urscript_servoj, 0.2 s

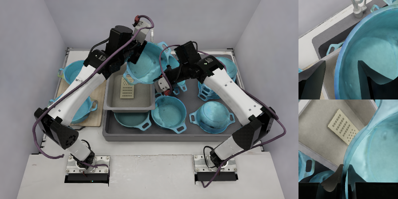R joints 33 89 92 -56 -40 -90, 286 -17 303, 2 80 -61, 61 47 64, 6. L joints -35 91 103 -37 -13 15, 397 85 379, 85 -30 -43, -45 -85 -29, 47. Camera -190 30 975, 50 -2 -87, -1 -100 2
servoj([0.5730, 1.5470, 1.6074, -0.9690, -0.6997, -1.5737]) # right
rq_move(237) # right
servoj([-0.6145, 1.5861, 1.7962, -0.6505, -0.2346, 0.2670]) # left
rq_move(127) # left

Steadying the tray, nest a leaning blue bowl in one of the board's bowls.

rq_move(255) # right
servoj([-0.6112, 1.5891, 1.8044, -0.6610, -0.2245, 0.2683]) # left
rq_move(248) # left
